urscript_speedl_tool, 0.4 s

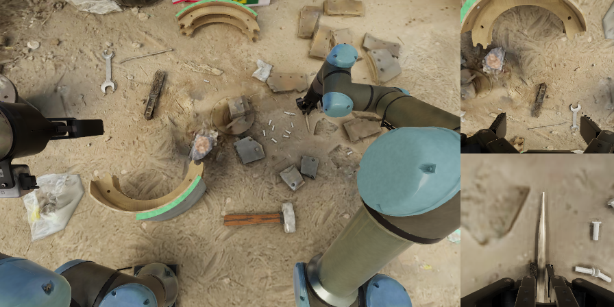R 327 803 454, 0 100 0, -99 0 -10, 13. L -293 397 185, -1 89 46, -100 1 -3, 88. Camera 817, 1 95 31, 100 -1 0

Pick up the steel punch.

speedl(in_tool([0.000, 0.000, -0.021, -0.01, 0.00, -0.01]), a=5) # right
rq_move(255) # right
speedl(in_tool([0.000, 0.000, 0.000, 0.00, 0.00, 0.00]), a=5) # left
rq_move(0) # left
